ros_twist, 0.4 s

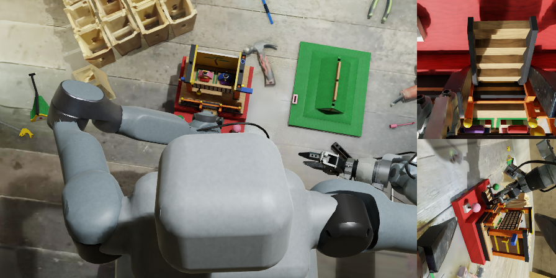R 169 -270 218, 27 88 -39, 20 34 92, 82. L 335 5 78, 37 -7 -93, 18 98 0, 55. Camera 13 18 1544, 17 -1 -99, -3 -100 0

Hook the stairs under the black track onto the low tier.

right_twist: {linear: {x: 0.000, y: 0.000, z: 0.000}, angular: {x: 0.00, y: 0.00, z: 0.00}}
right_gripper: {position: 0.082}
left_twist: {linear: {x: -0.002, y: -0.001, z: -0.011}, angular: {x: -0.06, y: -0.27, z: 0.00}}
left_gripper: {position: 0.014}
